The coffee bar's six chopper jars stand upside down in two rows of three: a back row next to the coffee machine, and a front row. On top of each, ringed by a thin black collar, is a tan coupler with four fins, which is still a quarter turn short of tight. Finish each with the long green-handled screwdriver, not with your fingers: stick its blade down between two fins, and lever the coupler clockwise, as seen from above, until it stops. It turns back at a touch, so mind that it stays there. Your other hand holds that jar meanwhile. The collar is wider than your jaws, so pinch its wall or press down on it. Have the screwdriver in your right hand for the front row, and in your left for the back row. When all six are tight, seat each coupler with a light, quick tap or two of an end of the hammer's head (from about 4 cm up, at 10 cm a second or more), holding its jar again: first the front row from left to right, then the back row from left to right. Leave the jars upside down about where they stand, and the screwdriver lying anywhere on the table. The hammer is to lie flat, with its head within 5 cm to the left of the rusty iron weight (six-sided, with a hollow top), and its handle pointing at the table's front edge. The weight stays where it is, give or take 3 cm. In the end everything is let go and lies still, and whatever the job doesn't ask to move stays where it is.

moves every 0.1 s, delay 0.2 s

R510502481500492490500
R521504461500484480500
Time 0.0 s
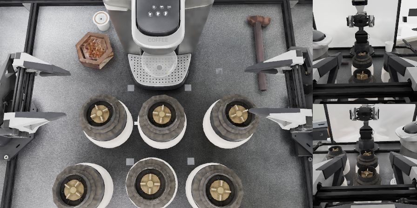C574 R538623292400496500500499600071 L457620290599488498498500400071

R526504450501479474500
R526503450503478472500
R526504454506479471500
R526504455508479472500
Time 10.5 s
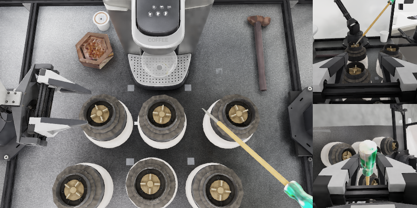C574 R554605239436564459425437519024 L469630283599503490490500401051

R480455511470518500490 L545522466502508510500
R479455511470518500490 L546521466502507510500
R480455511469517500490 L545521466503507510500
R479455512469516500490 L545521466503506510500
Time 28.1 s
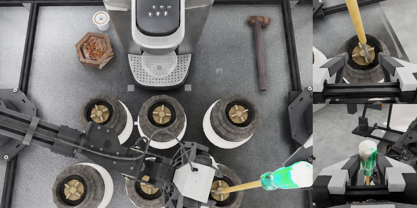C574 R538589253415526454453501588024 L529663248578558477471502404051

R499504507 L498507501
R499505505 L498507501
R499505504 L498507501
R499505504 L498507501
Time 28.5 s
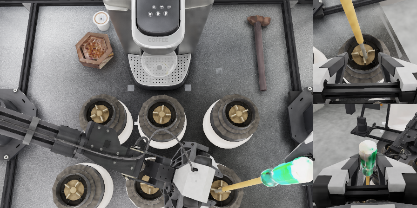C574 R538589254414525455454502589024 L529663248578558477471502404051

R499505503 L498508501
R498505503 L498507501
R499505503 L498508501
R499505503 L498507501
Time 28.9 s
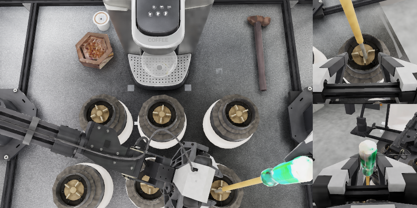C574 R538589254414525455454502589024 L529663248578558477471502404051

R499504502 L498507501
R498504501 L498507501
R499503501 L498507501
R499502501 L498507501
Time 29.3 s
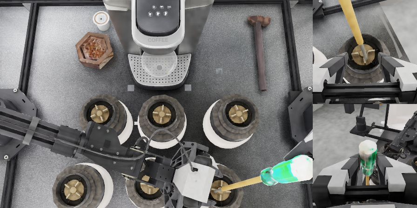C574 R538590255414526456455501589024 L529663248578558477471502404051

L498507501
L498507501
L498507501
L498507501
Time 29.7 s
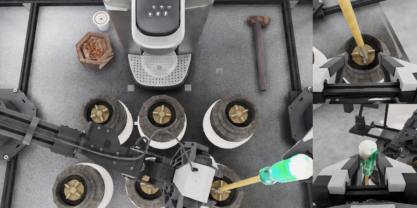C574 R538590255414526456455501589024 L529663248578558477471502404051

R501494500 L499504501
R502487501 L499501500
R503481501 L499491500
R503476502 L498479501
R500469501 L484471502
R497462500497501501490 L472463502500502498500
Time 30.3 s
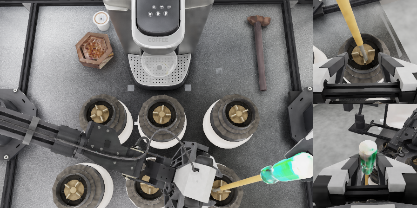C574 R538588256414529457455499589024 L529663248576561478472502404051

R486470496496502500490 L463468502499503497500
R477480494496502500490 L459478503499503497500
R470489493496503500490 L459487504499502498500
R468489493496503501490 L459489503499502498500
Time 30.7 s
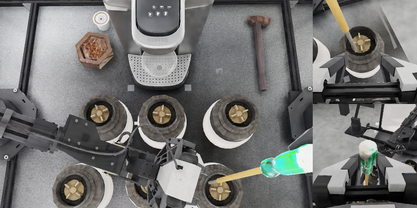C574 R533581256413530460458497591024 L517657250576561477469502405051

R468488492496503501490 L459490503499502498500
R469487492495503501490 L459491503499502498500
R466487493495503501490 L459494503499503498500
R464486493495503501490 L460497503499503498500
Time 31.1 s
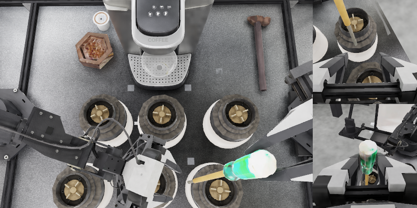C574 R520581255412531465462497593024 L502656251575561475467502406051

R469486493495503501490 L466498503
R475489493495502501490 L480504501
R480489493495501502490 L491508500
R483489494495500503490 L497510500
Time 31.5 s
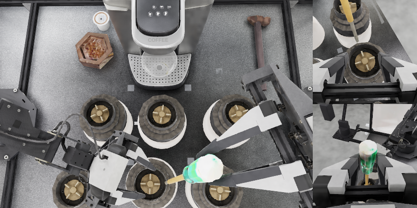C574 R508582254411533469466497594024 L490656252575560473465501406051

R487489495495500503490 L499508500
R491490495495500503490 L500506499
R495489494495499503490 L501503499
R498490493495499503490 L501502499
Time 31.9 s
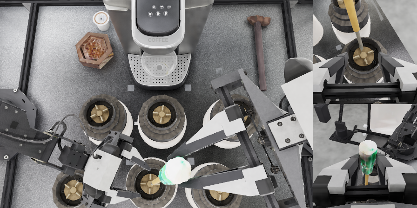C574 R501584254410533470468497595024 L489659252576559472465502406051

R499489494495499503490 L501501499
R499491495496499503490 L501502499
R498492495496499502490 L501501499
R499493494495499502490
